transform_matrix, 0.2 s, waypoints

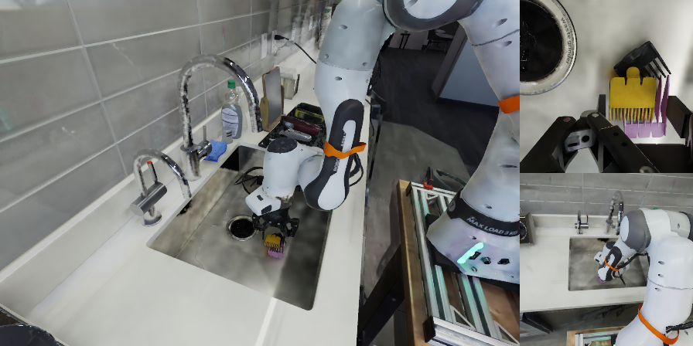R 455 61 43, -2 -1 -100, -99 -15 2, 61. Camera 337 568 688, 26 -75 -60, -93 -37 5
matrix: 0.148 -0.989 -0.015 0.455 -0.989 -0.148 -0.006 0.061 0.004 0.016 -1.000 0.043; gripper: 0.061

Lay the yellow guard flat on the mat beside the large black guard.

matrix: 0.143 -0.990 -0.002 0.457 -0.990 -0.143 -0.003 0.062 0.003 0.003 -1.000 0.031; gripper: 0.060
